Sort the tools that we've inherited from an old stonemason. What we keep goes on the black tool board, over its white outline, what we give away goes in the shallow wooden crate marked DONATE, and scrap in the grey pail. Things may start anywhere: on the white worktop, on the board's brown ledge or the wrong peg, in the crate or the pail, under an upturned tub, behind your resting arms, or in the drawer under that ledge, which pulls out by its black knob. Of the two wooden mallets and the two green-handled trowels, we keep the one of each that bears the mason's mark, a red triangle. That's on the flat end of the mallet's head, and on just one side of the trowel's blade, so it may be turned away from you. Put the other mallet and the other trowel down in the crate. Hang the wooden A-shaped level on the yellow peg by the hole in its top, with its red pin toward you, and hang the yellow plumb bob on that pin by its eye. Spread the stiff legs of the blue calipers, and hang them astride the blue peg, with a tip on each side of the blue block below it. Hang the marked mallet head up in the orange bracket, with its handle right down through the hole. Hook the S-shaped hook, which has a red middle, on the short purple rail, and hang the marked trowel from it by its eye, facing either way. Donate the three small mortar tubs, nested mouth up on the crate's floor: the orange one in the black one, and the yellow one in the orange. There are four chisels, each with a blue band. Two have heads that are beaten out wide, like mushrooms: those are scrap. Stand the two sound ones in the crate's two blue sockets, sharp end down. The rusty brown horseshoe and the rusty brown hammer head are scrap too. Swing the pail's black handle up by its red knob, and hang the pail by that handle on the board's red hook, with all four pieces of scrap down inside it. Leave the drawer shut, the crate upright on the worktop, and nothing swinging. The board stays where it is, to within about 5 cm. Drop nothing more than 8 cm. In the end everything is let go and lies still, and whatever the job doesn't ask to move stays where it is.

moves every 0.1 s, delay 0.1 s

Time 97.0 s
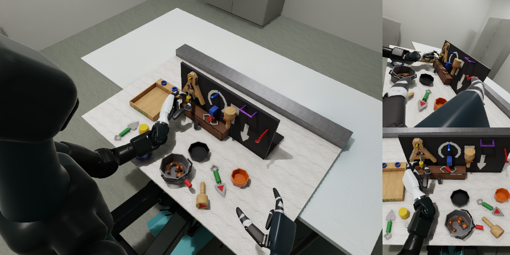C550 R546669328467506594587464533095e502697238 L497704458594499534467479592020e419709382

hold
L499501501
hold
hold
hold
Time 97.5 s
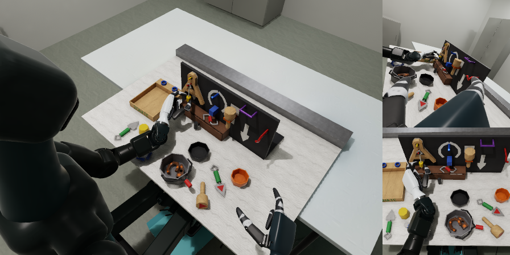C550 R546669328467506594587464533095e502697238 L497704459594499534467479592020e419709382

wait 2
L500501501
L501502501
L502503502
L502502503
L503503503
L503503503
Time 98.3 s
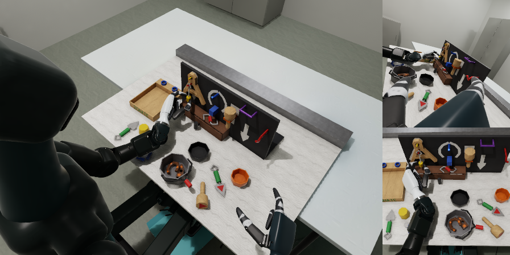C550 R546669328467506594587464533095e502697238 L497705460594498534466479592020e419709383

L502502501
L502502500
L501502500
L501502500
L501502500
hold
L501501500500500500535
L500501500500500500535
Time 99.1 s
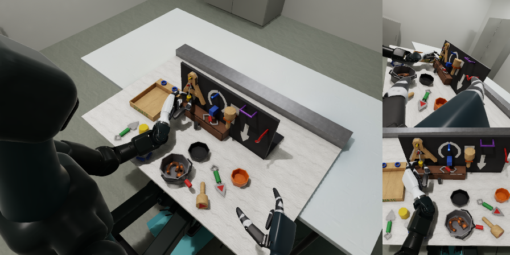C550 R546669328467506594587464533095e502697238 L498705460594498534466479592021e420708383

L500501500500500500525
L500499499500500500507
hold
hold
hold
